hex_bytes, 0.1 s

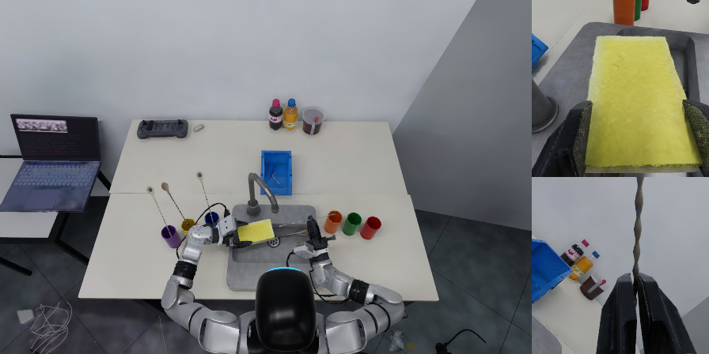R 136 899 422, -22 -33 92, 64 -76 -12, 4. L -62 967 403, 90 38 22, 23 1 -97, 58. Camera 1086, 0 84 54, 100 1 0

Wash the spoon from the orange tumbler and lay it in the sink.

80A8097FA80E796A3AFFF80080380480080080094D
